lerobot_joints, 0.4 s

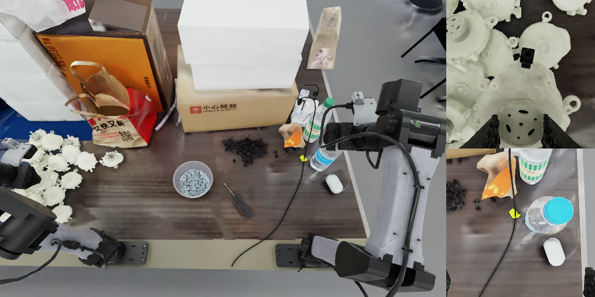R joints -14 78 98 -85 -7 -13, 274 -356 296, 44 1 -90, -1 -100 -1, 94. L joints 56 94 83 -73 10 61, 197 556 149, 19 -2 -98, -9 -100 1, 30. Camera -44 -37 858, 45 0 -89, 1 -100 0
{"right_j1.pos": -14.2, "right_j2.pos": 77.8, "right_j3.pos": 98.3, "right_j4.pos": -85.0, "right_j5.pos": -6.6, "right_j6.pos": -12.5, "right_grip.pos": 100, "left_j1.pos": 56.4, "left_j2.pos": 94.5, "left_j3.pos": 83.1, "left_j4.pos": -73.2, "left_j5.pos": 10.1, "left_j6.pos": 60.8, "left_grip.pos": 32}

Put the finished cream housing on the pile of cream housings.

{"right_j1.pos": -14.2, "right_j2.pos": 77.8, "right_j3.pos": 98.3, "right_j4.pos": -85.0, "right_j5.pos": -6.6, "right_j6.pos": -12.5, "right_grip.pos": 100, "left_j1.pos": 59.7, "left_j2.pos": 100.6, "left_j3.pos": 86.2, "left_j4.pos": -70.4, "left_j5.pos": 13.5, "left_j6.pos": 66.5, "left_grip.pos": 0}
